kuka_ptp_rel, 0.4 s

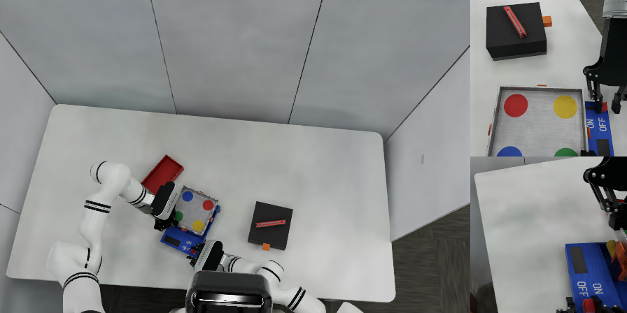R joints 11 123 -140 -94 -156 -47 162, 232 112 52, 25 65 -71, 94 -35 1, 25. L joints -38 -102 84 67 123 103 -86, 312 173 108, -14 -37 -92, -94 35 0, 2. Camera 53 -22 1323, 37 2 -93, 6 -100 0

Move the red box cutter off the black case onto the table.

R: PTP_REL {A1 1.93, A2 -6.72, A3 0.73, A4 -9.45, A5 2.69, A6 -5.28, A7 3.76}
R: GRIP(23.6)
L: PTP_REL {A1 -0.65, A2 0.83, A3 -1.09, A4 1.77, A5 -1.13, A6 2.29, A7 -1.48}
L: GRIP(0.0)
